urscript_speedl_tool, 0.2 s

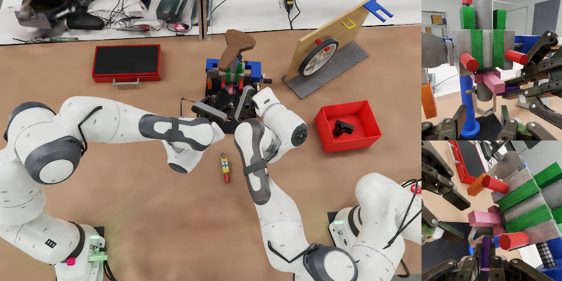R 106 1011 657, -43 48 77, 29 -73 62, 15. L 48 1025 638, 47 18 86, 88 0 -48, 50. Camera 1267, -1 91 41, 100 1 0

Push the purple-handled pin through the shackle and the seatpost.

speedl(in_tool([0.013, -0.006, -0.001, 0.01, 0.01, 0.00]), a=5) # right
rq_move(168) # right
speedl(in_tool([-0.011, -0.100, -0.093, -0.01, -0.24, 0.02]), a=5) # left
rq_move(110) # left
